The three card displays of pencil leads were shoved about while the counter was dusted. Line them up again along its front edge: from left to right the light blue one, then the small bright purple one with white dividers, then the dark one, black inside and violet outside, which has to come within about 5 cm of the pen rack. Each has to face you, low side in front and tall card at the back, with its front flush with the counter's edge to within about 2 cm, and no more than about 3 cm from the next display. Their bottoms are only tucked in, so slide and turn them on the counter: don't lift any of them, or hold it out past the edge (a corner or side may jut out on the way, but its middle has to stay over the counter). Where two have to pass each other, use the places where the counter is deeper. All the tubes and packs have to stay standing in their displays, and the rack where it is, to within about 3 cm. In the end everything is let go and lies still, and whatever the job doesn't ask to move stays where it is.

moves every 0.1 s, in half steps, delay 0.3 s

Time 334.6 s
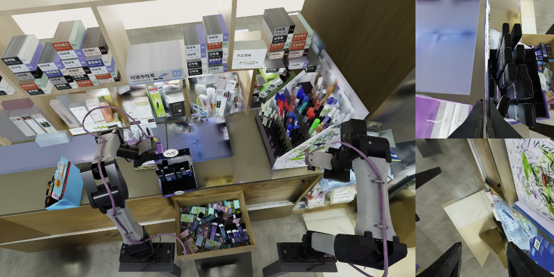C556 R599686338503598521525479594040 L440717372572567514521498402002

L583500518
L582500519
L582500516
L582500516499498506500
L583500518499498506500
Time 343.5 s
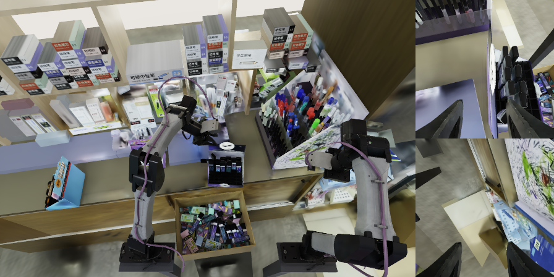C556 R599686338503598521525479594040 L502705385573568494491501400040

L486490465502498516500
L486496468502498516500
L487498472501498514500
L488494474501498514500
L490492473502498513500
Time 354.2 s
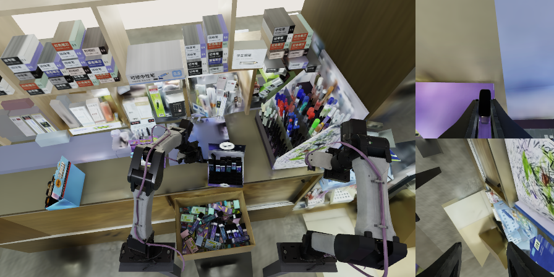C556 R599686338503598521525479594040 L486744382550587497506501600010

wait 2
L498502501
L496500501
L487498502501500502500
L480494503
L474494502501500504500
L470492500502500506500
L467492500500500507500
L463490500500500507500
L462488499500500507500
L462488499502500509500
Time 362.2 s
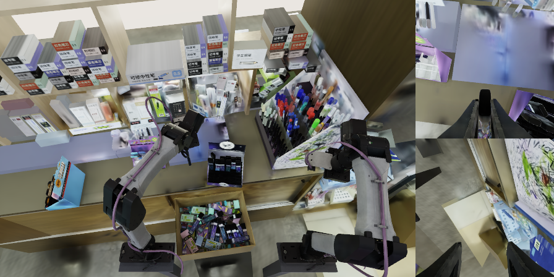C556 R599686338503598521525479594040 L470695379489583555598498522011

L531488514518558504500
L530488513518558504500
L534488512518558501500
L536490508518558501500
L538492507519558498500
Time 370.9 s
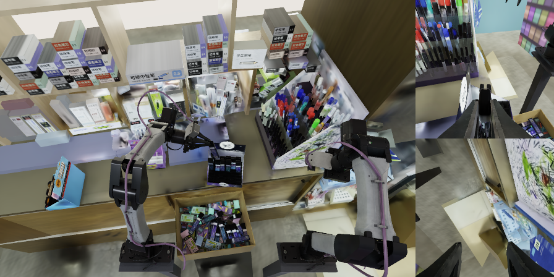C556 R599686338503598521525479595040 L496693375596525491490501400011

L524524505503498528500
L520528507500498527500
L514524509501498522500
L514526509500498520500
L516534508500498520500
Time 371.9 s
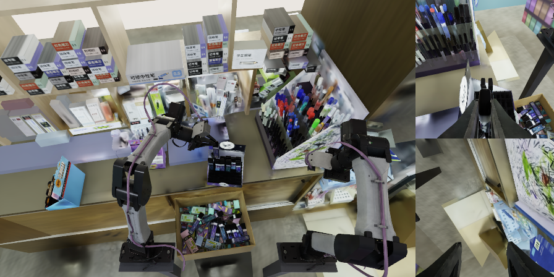C556 R599686338503598521525479595040 L501692374590542492490504401011

L508550514498498511500
L507556512496498511500
L507562510496498511500
L506566508493498510500
L503570508491496512500
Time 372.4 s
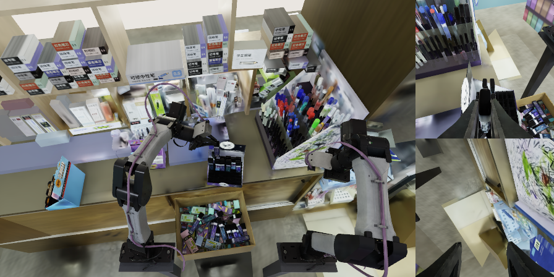C556 R599686338503598521525479595040 L502692375590543493489506401011

L500500500500500500500
L500500500500500500500
hold
hold
hold
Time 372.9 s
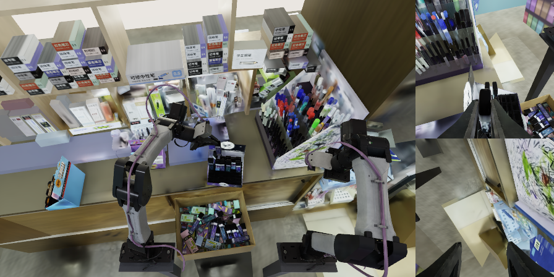C556 R599686338503598521525479595040 L503693375591540493488509401011

hold
L503500500
L504498502498498504500
L504496505496498508500
L503492508493496510500
L503496508491496512500
L502510506488494514500
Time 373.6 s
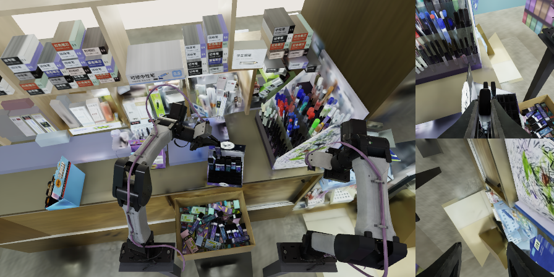C556 R599686338503598521525479595040 L503692375591540492488508401011

L501524504486494515500
L499530506485494514500
L500528507490496510500
L502526509492498509500
L503524510495498506500
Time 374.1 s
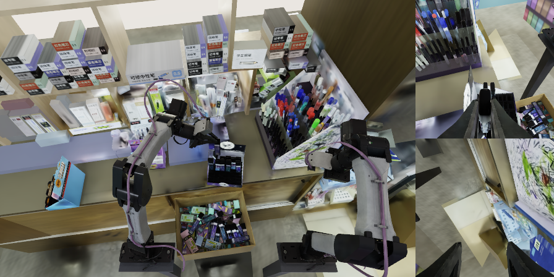C556 R599686338503598521525479595040 L502688374589544493490505401011

L504524512496498505500
L506526511495498504500
L504524509
L503516508
L501506504
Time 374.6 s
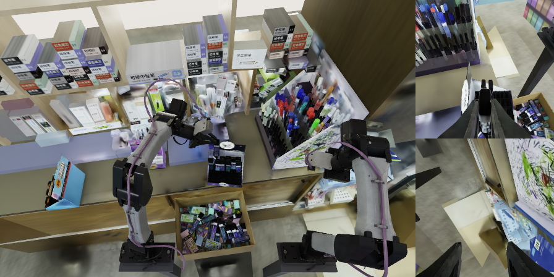C556 R599686338503598521525479595040 L502689374588546493491503400011

hold
hold
hold
hold
hold
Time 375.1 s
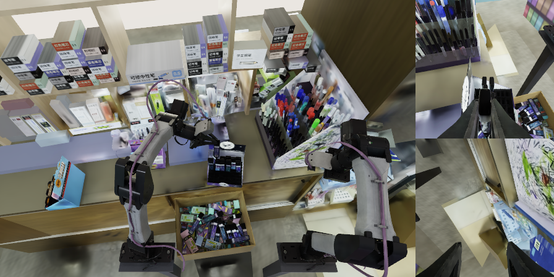C556 R599686338503598521525479595040 L502692375588547493491501400011

hold
L500504500
L501508502500502500500
L501512502
L501518502502502499500
L501522502
L501526502
L501520502
L501518502
L501520502
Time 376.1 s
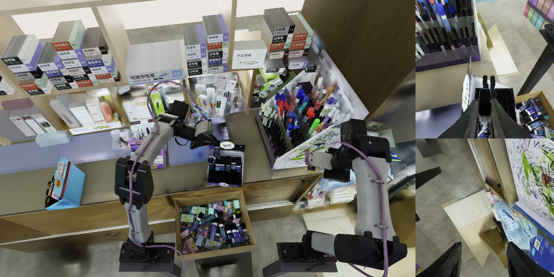C556 R599686338503598521525479595040 L502694376588547493491501400011

L503520500
L503520500
L503522500
L503520500
L503520500
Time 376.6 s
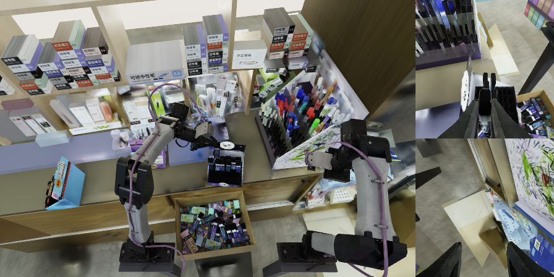C556 R599686338503598521525479595040 L502697376588547493491501400011

L504522502
L504522502
L504524502
L504524502
L502524503
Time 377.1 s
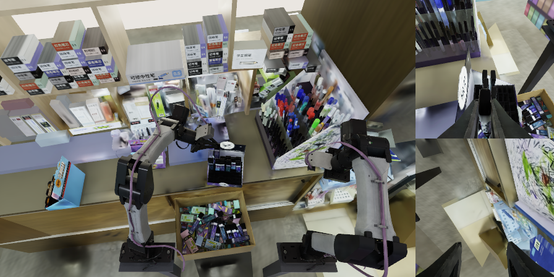C556 R599686338503598521525479595040 L503700376588547493491501400011

L502524503
L502524503
L502522503
L502524503
L502524503
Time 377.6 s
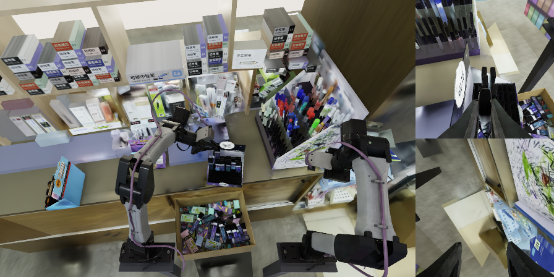C556 R599686338503598521525479595040 L503703375588547493491501400011

L502524503
L501524504
L501524504
L501524504
L501524504
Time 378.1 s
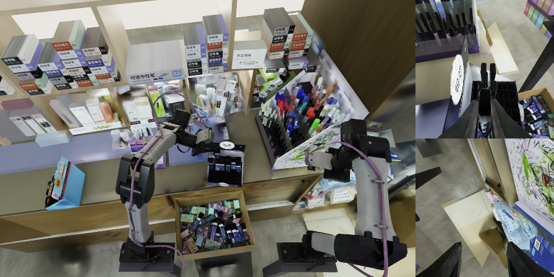C556 R599686338503598521525479595040 L503706375588547493491500400011

L501524504
L501524504
L501524504
L501526504
L501524504
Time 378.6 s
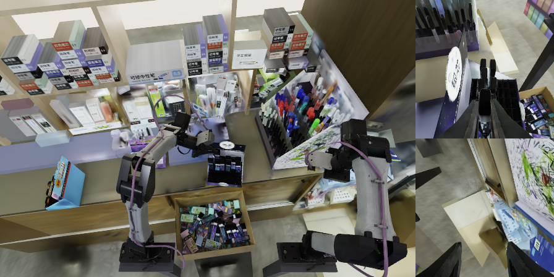C556 R599686338503598521525479595040 L503710375588547492491500400011

L500526503
L500526503
L498526501
L500524500
L499524498
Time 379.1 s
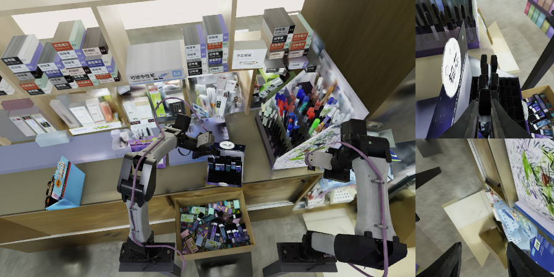C556 R599686338503598521525479595040 L503713376588547493491501400011

L500518500
L500514500
L500512500
L499510498
L499510498
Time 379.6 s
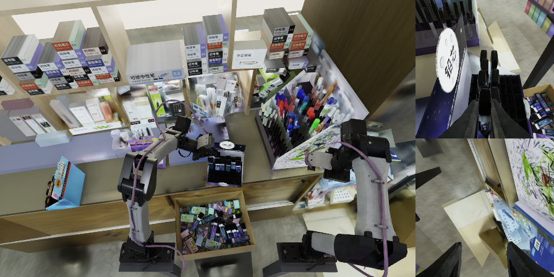C556 R599686338503598521525479595040 L503715376588547493491501400011

L499510498
L500508500
L500504500
hold
hold
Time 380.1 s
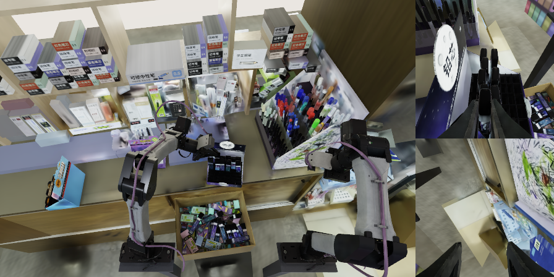C556 R599686338503598521525479595040 L503716376588547493491502400011

hold
L500502500
L501506502
L502508503
L502512503
L502514503
L501514502
L501512502
L501512502
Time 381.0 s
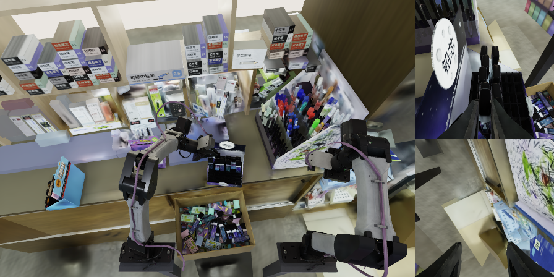C556 R599686338503598521525479595040 L503718376588547493491502400011

L501508502
L500504500
hold
hold
hold
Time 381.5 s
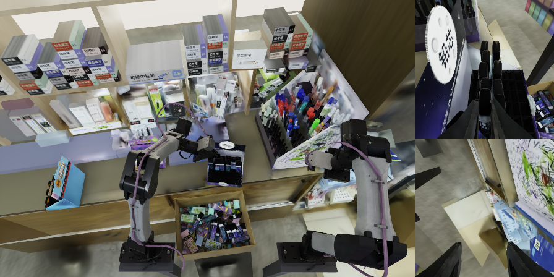C556 R599686338503598521525479595040 L503720376588547493491502400011

L500502500
L502504499
L502504499498500501514
L500502500498500501506
hold
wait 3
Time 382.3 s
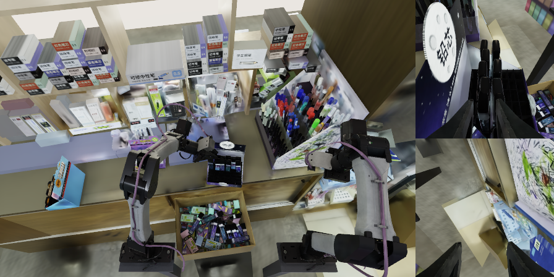C556 R599686338503598521525479595040 L503721376588547493491502400019

hold
hold
hold
hold
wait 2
L498498497496500501500
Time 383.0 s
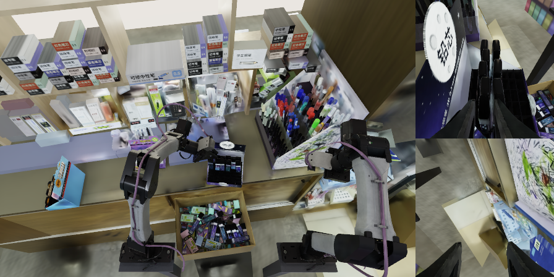C556 R599686338503598521525479595040 L503721376588547493491502400017

L492494493490500503500
L480484493491502502500
L468474494494502502500
L454466495
L442460499
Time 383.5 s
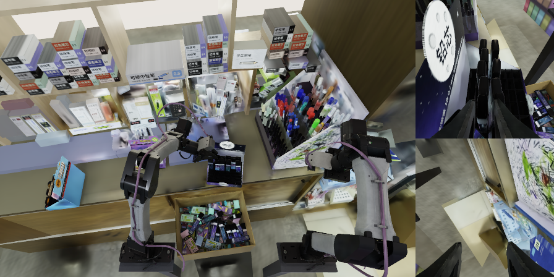C556 R599686338503598521525479595040 L503721376587548491490499400017

L438460501498502501500
L441460502
L449468506501502502514
L453482508497500502514
L468492504496500501508
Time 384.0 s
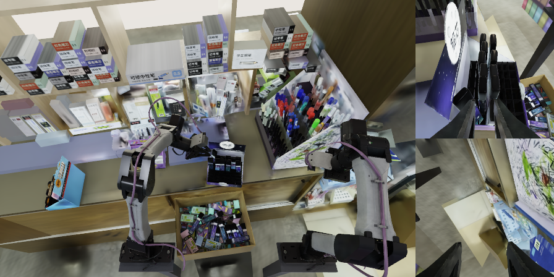C556 R599686338503598521525479595040 L494716377586550491490498401017

L480496510497500502500
L488496514
L493496520
L493496520
L490498517
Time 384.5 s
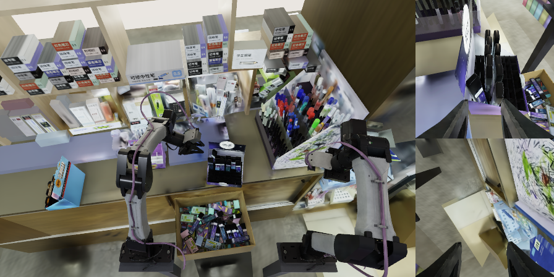C556 R599686338503598521525479595040 L488713380585552491489499401030

L492496516496498501500
L492496513
L492496513
L494496512500498500500
L493496510
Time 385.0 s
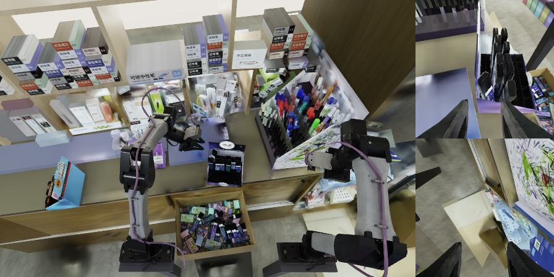C556 R599686338503598521525479595040 L488713385585552490489499401030

L492496506
L494496505
L494496502
L494496502
L494494502
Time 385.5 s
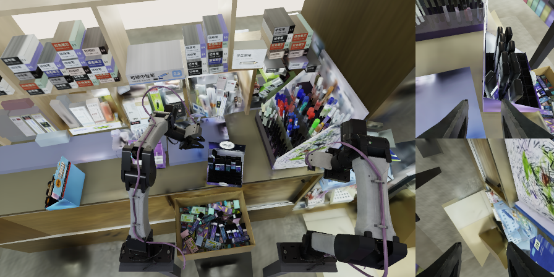C556 R599686338503598521525479595040 L488713387584553490489500401030

L494494502
L496494501
L497496500
hold
L502496499
L502496499
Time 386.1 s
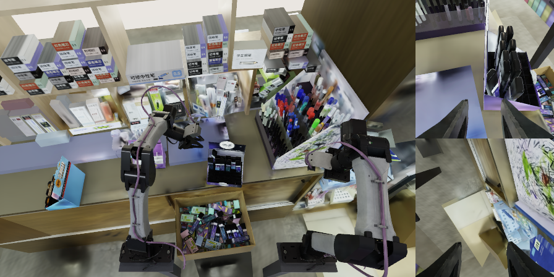C556 R599686338503598521525479595040 L487713387584553491490499401030

L502496499
L502496499
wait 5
L504500502
L508502504502498499500
L519508506
L529514506
L537520502
L542522499
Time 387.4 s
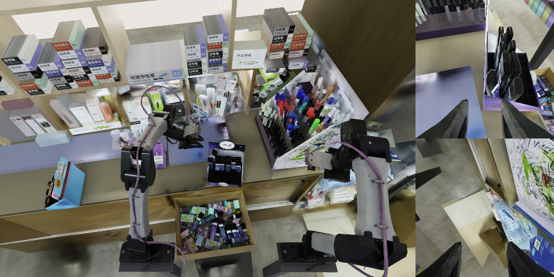C556 R599686338503598521525479595040 L488713387585553491490500400030

L539522498
L526516501
L518514501
L517514500
L519516496
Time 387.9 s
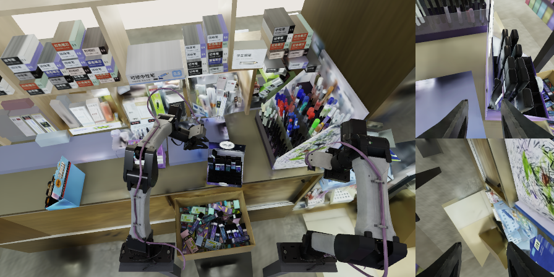C556 R599686338503598521525479595040 L493716387585552491490499400030

L521514494
L520510493501500502495
L516508495501500502495
L512506496501500502494
L508504497502500503494
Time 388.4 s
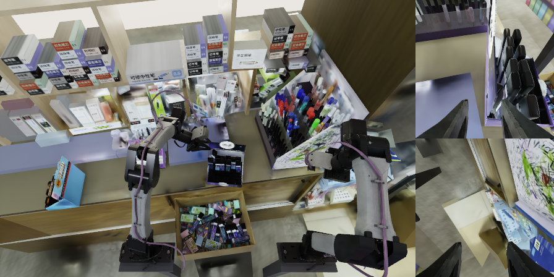C556 R599686338503598521525479595040 L496718387585552491491499400029

L506504495502500503494
L505504496501500502494
L505504496501500502494
L505504496502500503494
L505502496502500503495
